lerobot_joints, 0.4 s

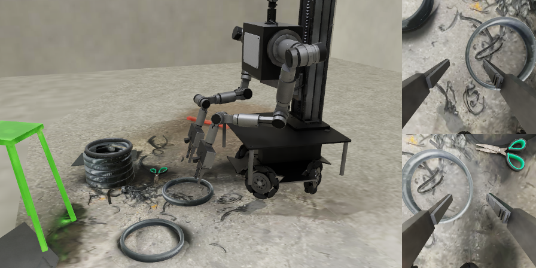R joints 107 -108 -100 -67 -18 71 16, 453 -126 150, 29 0 -96, 1 -100 0, 58. L joints -81 -119 123 -77 39 73 -37, 454 117 145, 29 0 -96, 0 -100 0, 58. Torso joints 119. Base. Camera 763 1715 967, -19 -92 -34, -98 20 0
{"right_j1.pos": 107.3, "right_j2.pos": -107.7, "right_j3.pos": -99.6, "right_j4.pos": -67.0, "right_j5.pos": -18.3, "right_j6.pos": 71.2, "right_j7.pos": 15.9, "right_grip.pos": 63, "left_j1.pos": -81.1, "left_j2.pos": -119.2, "left_j3.pos": 123.3, "left_j4.pos": -77.2, "left_j5.pos": 39.4, "left_j6.pos": 72.7, "left_j7.pos": -37.4, "left_grip.pos": 63, "t1.pos": 119.4, "forward.pos": 0.0, "left.pos": 0.0, "turn_left.pos": 0.0}

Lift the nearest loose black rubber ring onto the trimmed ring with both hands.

{"right_j1.pos": 107.4, "right_j2.pos": -107.5, "right_j3.pos": -99.7, "right_j4.pos": -66.8, "right_j5.pos": -18.3, "right_j6.pos": 71.0, "right_j7.pos": 16.1, "right_grip.pos": 63, "left_j1.pos": -81.1, "left_j2.pos": -119.2, "left_j3.pos": 123.3, "left_j4.pos": -77.3, "left_j5.pos": 39.4, "left_j6.pos": 72.7, "left_j7.pos": -37.5, "left_grip.pos": 63, "t1.pos": 114.9, "forward.pos": -0.1, "left.pos": -0.1, "turn_left.pos": 0.0}
